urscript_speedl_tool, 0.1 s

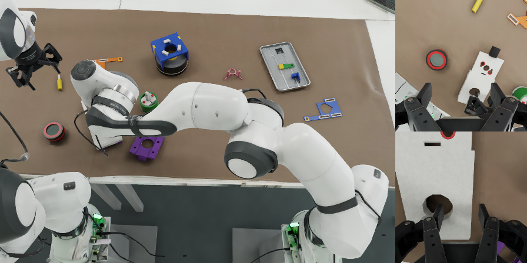R -289 993 508, -1 100 3, 91 0 42, 54. L -453 785 561, 0 100 0, 71 0 71, 85. Camera 1031, 2 90 44, 100 -2 0

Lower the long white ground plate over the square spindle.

speedl(in_tool([0.000, 0.000, 0.000, 0.00, 0.00, 0.00]), a=5) # right
rq_move(98) # right
speedl(in_tool([0.000, 0.000, 0.000, 0.00, 0.00, 0.00]), a=5) # left
rq_move(8) # left
